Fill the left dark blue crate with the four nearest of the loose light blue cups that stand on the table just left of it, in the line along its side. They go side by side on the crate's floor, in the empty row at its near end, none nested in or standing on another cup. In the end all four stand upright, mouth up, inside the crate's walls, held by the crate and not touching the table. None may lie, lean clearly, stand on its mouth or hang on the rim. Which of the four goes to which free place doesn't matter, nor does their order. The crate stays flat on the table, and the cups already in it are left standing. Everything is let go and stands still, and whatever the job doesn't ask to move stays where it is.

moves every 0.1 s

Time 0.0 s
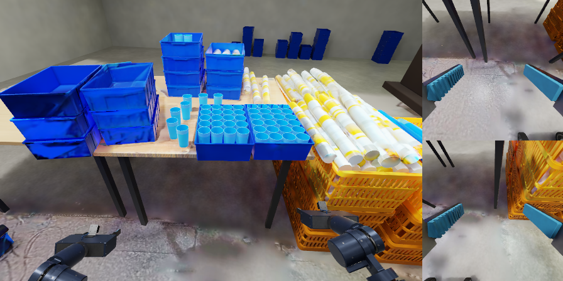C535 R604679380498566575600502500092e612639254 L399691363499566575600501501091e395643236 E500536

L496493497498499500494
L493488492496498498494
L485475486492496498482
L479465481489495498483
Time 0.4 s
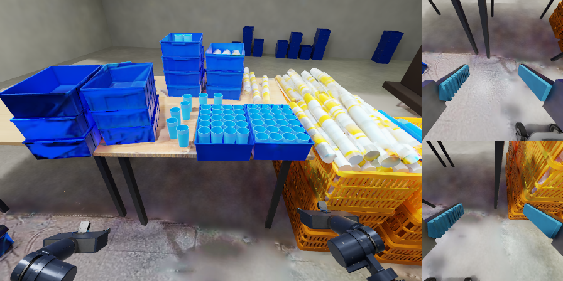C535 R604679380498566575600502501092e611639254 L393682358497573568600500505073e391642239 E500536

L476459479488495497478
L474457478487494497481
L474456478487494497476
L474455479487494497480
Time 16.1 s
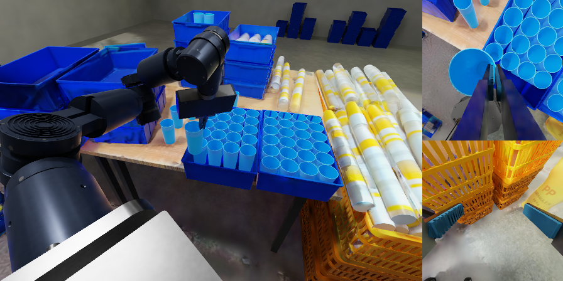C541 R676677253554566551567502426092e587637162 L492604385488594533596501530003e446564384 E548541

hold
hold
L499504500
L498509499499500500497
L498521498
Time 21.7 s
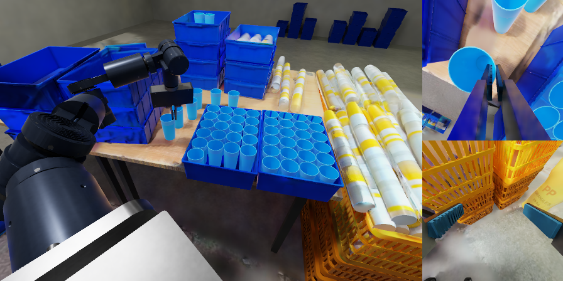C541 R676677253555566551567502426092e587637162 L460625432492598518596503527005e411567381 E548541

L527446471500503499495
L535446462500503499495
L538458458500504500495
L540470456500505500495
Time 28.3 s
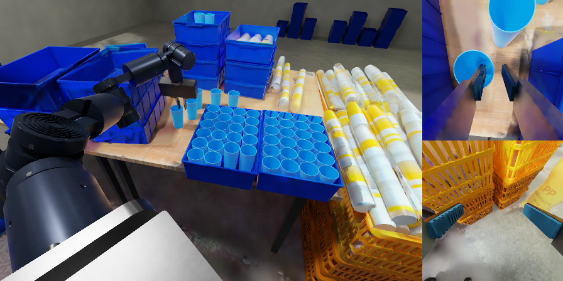C541 R676677252555566551567502426092e587637162 L464634463502596529599502486024e425570384 E548541

L500512500
L500507500500500500475
L500503500500500500475
L500501500500500500494
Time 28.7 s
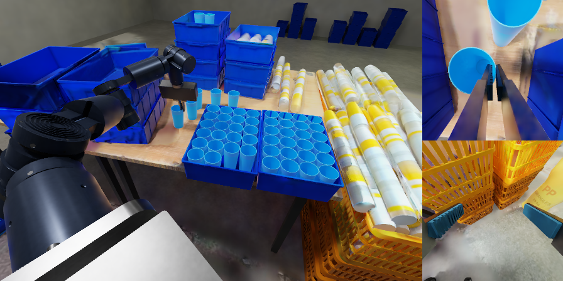C541 R676677252555566551567502426092e587637162 L464636463502596529599502486005e425571384 E548541

hold
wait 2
L501491499
L502481497
L509463485
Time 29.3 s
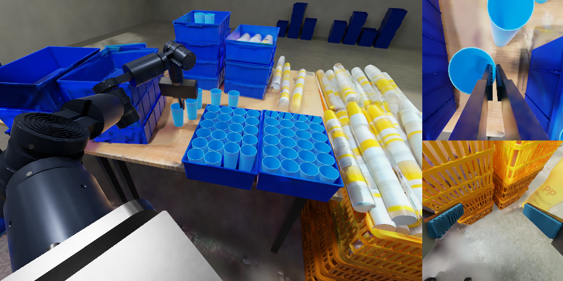C541 R676677252555566551567502426092e587637162 L466630461502596529599503486005e425569384 E548541

L517450473
L524447462
L530446453
L532460450499500500496e518501501
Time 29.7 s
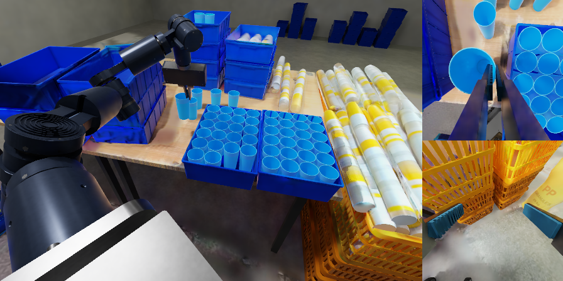C541 R676677253555566551567502426092e587637162 L477608443502596529599502487005e426564384 E548541

L533473450e525509500
L533488449
L533497449
L533501449
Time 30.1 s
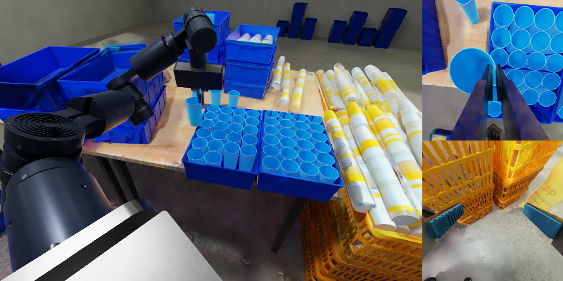C541 R676677252555566551567502426092e587637162 L492603421502596528599502488005e437568384 E548541

L534501449
L534500449
L533499449
L533500448
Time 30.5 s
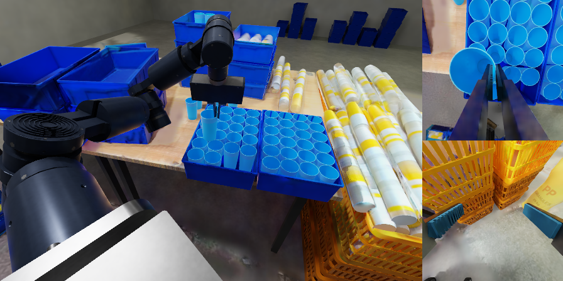C541 R676677252555566551567502426092e587637162 L507604399502596528599502488005e452571382 E548541

L534500448499501500496
L532499451e535491490
L531499454e532487489
L522499467
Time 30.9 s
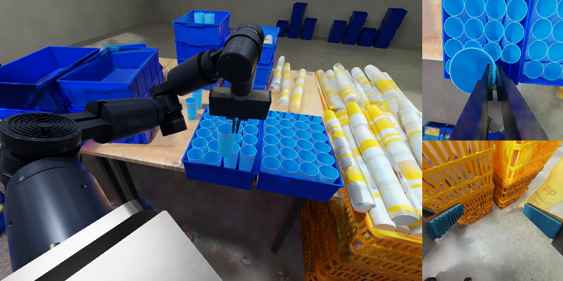C541 R676677252555566551567502426092e587637162 L520604379502596527599501487005e467569377 E548541

L514500478
L507500490
L502499497e500495501
L500499500e498495502
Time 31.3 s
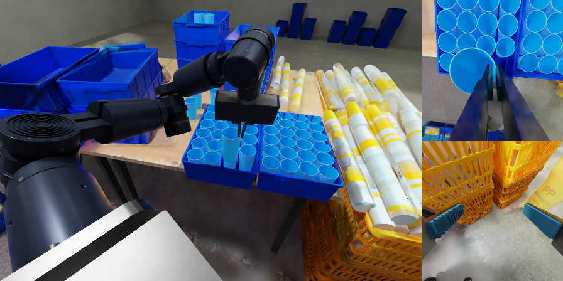C541 R676677252555566551567502426092e587637162 L523603374502596527599502487005e470569376 E548541

hold
hold
hold
L499505500
L498509500500500502496
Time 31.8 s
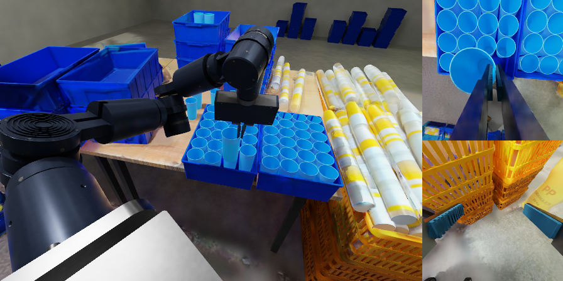C541 R676677252555566551567502426092e587637162 L523605375502596527599502487005e470570376 E548541

L499521499
L500532499
L499538500
L499541500
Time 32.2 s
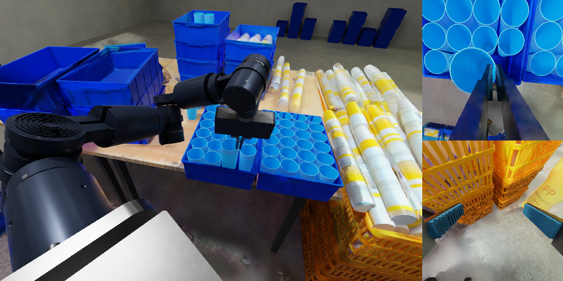C541 R676677252555566551567502426092e587637162 L523619374501596527599503487005e467577376 E548541

L499538500
L499533500
L500525500
L500519500e497519494
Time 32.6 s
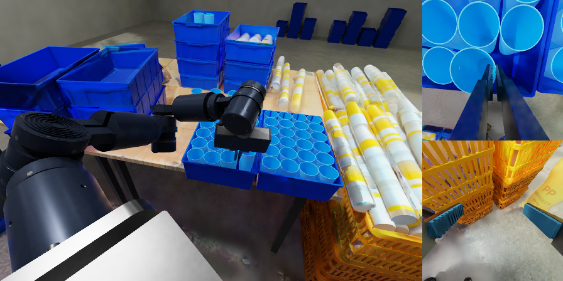C541 R676677252555566551567502426092e587637162 L523631375501596528599503487005e464585375 E548541

L500513500e499518494
L500509499
L500505500500501500514
L500503500500501500509
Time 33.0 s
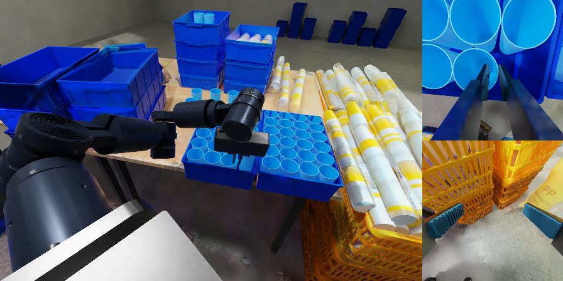C541 R676677252555566551567502426092e587637162 L523635375501596527599503486014e464589374 E548541

hold
hold
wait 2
L500490500
L500481500
